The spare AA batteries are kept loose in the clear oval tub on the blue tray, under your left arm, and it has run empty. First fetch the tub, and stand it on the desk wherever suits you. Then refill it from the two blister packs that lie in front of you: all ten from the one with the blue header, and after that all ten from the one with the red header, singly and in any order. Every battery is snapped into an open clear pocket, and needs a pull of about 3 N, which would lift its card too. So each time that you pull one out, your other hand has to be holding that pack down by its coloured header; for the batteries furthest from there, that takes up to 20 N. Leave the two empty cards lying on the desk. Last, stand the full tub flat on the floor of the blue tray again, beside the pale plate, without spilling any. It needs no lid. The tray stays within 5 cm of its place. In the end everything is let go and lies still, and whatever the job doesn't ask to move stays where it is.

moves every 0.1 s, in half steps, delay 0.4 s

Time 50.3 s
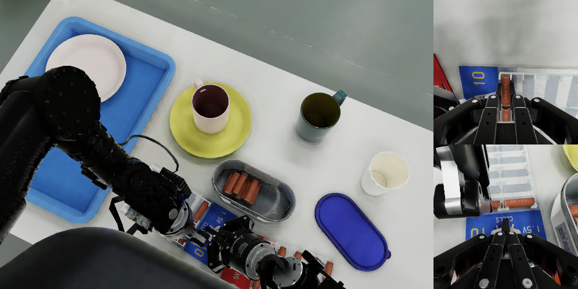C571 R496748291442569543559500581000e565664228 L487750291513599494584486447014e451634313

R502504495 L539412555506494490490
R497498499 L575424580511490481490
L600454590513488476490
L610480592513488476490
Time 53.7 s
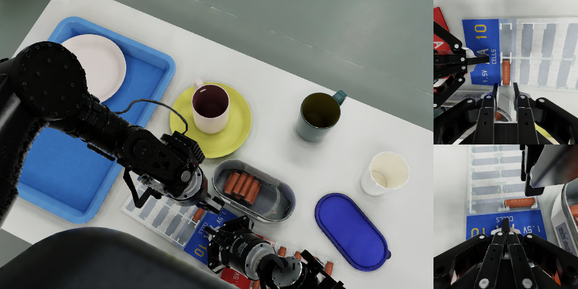C571 R496748291442570542559500581000e565664228 L495744306516599499584485448024e449629315

L499502494
L497502495
L497502495
L498502496
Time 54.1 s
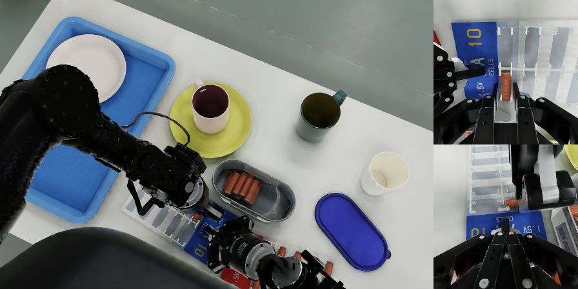C571 R496748291442570542559500581000e565664228 L495750304516599498584485448024e451635313

L500502496
hold
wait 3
R503506496 L500500500500500500477
R506510495 L500500500500498500477
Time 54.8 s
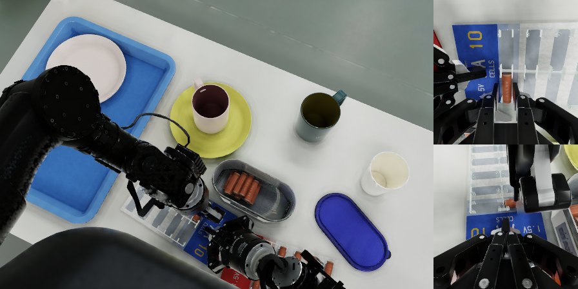C571 R496748291442570542559500581000e565664228 L495750303516599497584485448024e451635313

R508510494 L499492503500498500488
R508510494 L500484504500500500488
R508510494 L501450511500500500488
R508510494 L500422513
R504504498 L538414529502496486490
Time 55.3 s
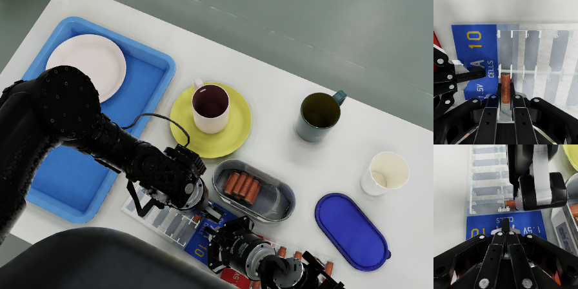C571 R496748291442569543559500581000e565664227 L495750303516599497584485448013e451635313

R498498501 L574418540503490474490
R509466496 L604448542503486470490
R520434491 L618476539504486467490
R560422476507474488514 L606522523502490472490
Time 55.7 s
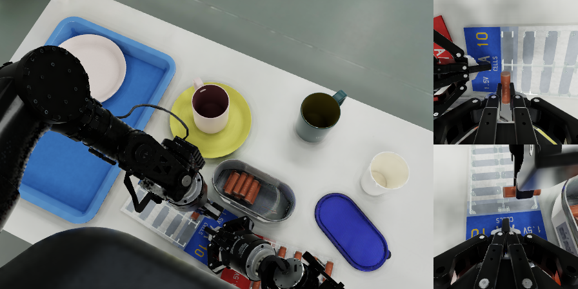C571 R496748291441569543559500581000e566664227 L496740304517598497584484448013e449628316

R591430455513450476507 L587556510501492478490
R628456444516434464508 L550564494498496490490
R640474436519426460500 L521556483
R646480438518422458508 L506530489
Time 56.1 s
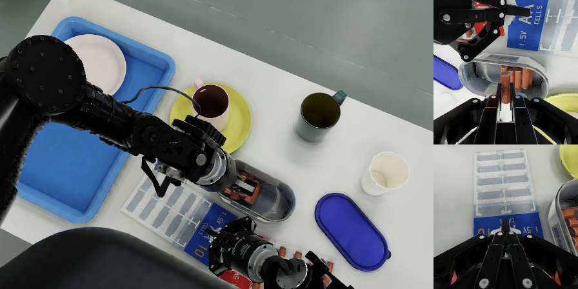C571 R499738287440571538552499585002e575658226 L519732313540592503582465455013e451628315

R642480435518422458507e555394509 L501510493
R637480440519424460510e544398504 Le487512500
R634478441520424462507 Le484514499
R605480455515442471507 L495504503
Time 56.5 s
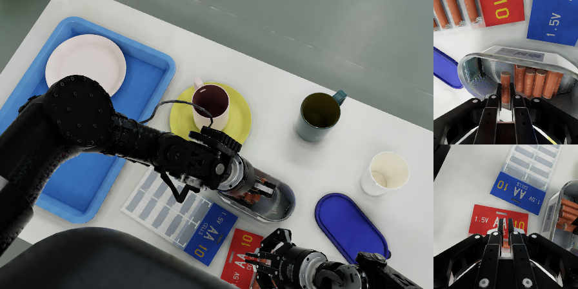C571 R521733273444581518507483598010e590643226 L526742313544590503582461457013e456638310

R577484466509458478500
R539490484506478489500e507468501
R511494499e501482506
R498494510
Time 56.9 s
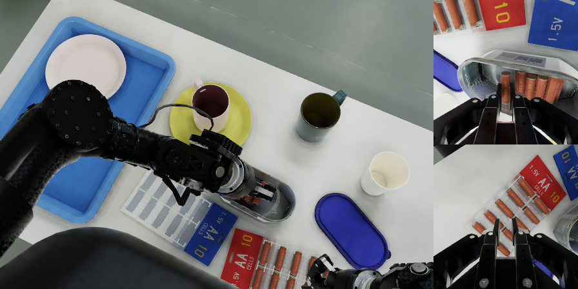C571 R549731258463593503449477583021e598626226 L526743312544590502582461457013e455640310

R495496504
R497498504
R497498504
hold
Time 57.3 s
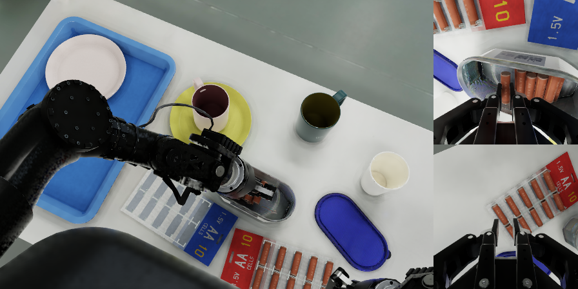C571 R557730255470595501436480574023e600620225 L526742312544590502582461457013e455640310

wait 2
L500496500500500500514
L500494500500500500512
L493464490499500498509
L485434483
Re498488514 L484446481479474497500
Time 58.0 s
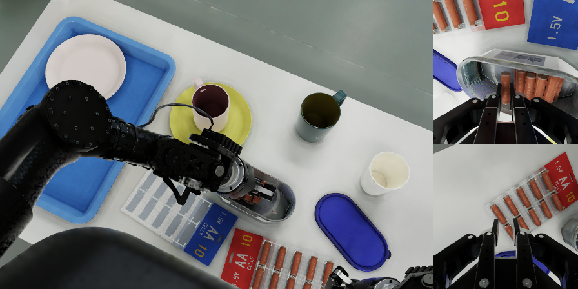C571 R557730255470595501436479574023e600620225 L526743312544590502582461457014e454640310

Re497486517 L488470479459446497500
R502498504 L485492467450436497493
L485500454450438497493
R502506495499496498500 L483506450448438498491
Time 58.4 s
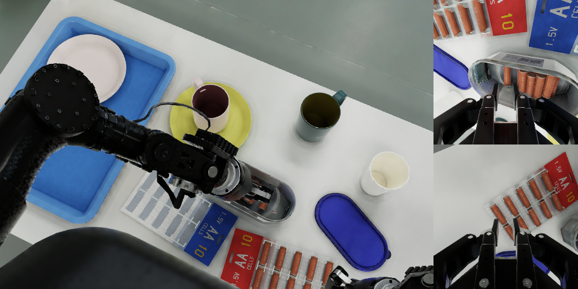C571 R556730255470595501436479574023e600620225 L524735309545589501583459462023e450637313

R503508496502490495500 L484508448447438496495
R500512500504480489500 L484510448447436496494
R497514499505474487500e486496540 L483508446447436496500
R494520501507466486500e479496550 L483510446448438498500
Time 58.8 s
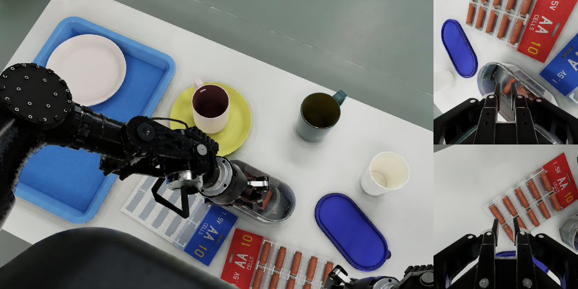C571 R556730255470595501436479574023e599619227 L523732302549587491586452516017e441640313

R494522507509458482500 L484512448448438498500
R495524504509456481500 L488516451447438496500
R494524501509456481500 L486522451445438497500
R493534499507466486500 L487550444462458500491
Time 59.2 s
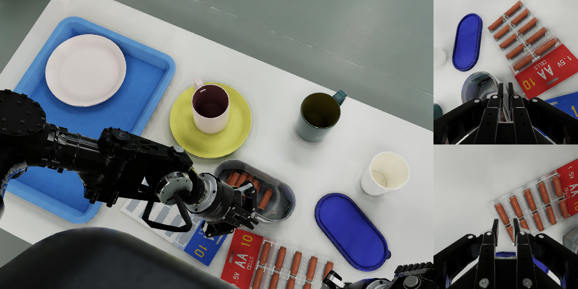C571 R558733255478598500424483563023e597619232 L521732293558580485565466568010e430650308

R493542499502476490500e464522546 L490574436480478500491
R496548495499488494500e465526539 L498570454491492500500
R491544504 L501556475
R496538497 L503532492
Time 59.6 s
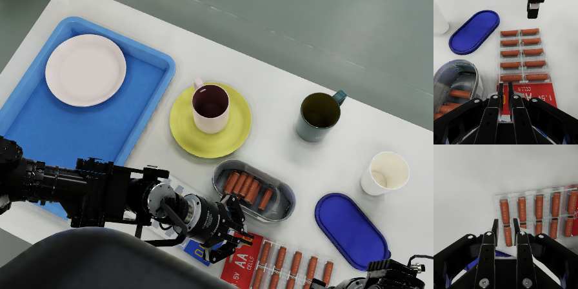C571 R558738256491600502408491537023e593622240 L519736285567572485528494596006e422661297

R500530496 L503514492
R501516497 L498510496
R501506497 L492512497
R503502496 L491510495
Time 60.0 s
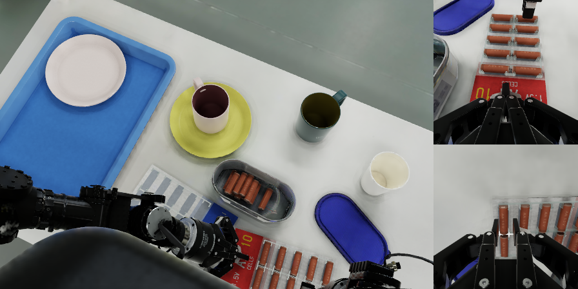C571 R557746257495600502405494530023e587627245 L518749278568571486521500598000e424667290

R504500498e494492511 L491508495
R504500498e494492511 L491508495
R501498506 L491508495
L491508495
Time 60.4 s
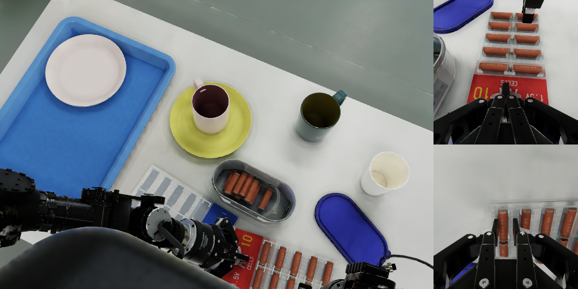C571 R557749257495600502405494530023e586630245 L518750278569570485521500598000e424667289

L491508495
L491508495
L491508495
L491508495
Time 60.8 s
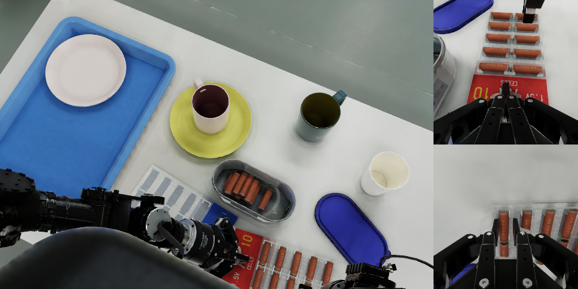C571 R557749256495600502405494530023e585630246 L518750278570570485521500598000e424667289

L491508495
L491508495
L491508495
L491508495
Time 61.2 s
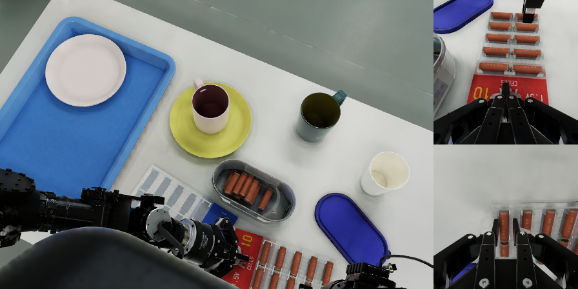C571 R557749256495600502405495530023e585629247 L518750278570570485521500598000e424667289

R502500499500500500477 L489510496
R502500499500500500477 L488514497
R501492502501500502487 L486514498
R502484504501500502488 L486516498
R502446508500500500488 L486516498
R502412510 L486514498
R485412558510508502490 L494506496
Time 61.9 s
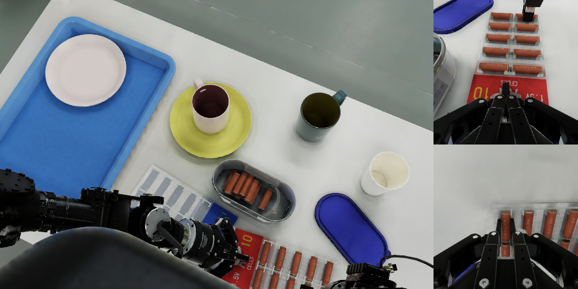C571 R557749256495600502405495530013e586628247 L518750278570570485521500598000e424667289

R469426599516514501490e483444530 L502498495
R451458622521514501490e458474551 L501498493
R441484632521512501490 L500500496
R436496632519514502490
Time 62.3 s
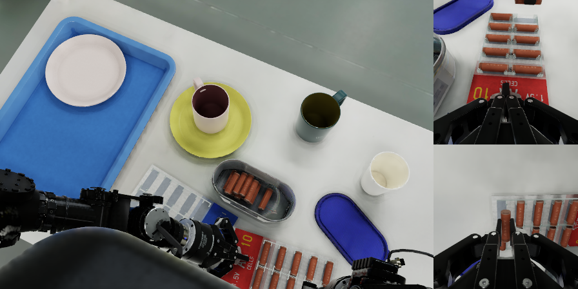C571 R556738259494600502405494531013e587621247 L518750278570570485521500598000e424667289

R436500627519514502490
R439532606514510502490e425544542
R442562587512508501490e416568533
R452570545505504502490
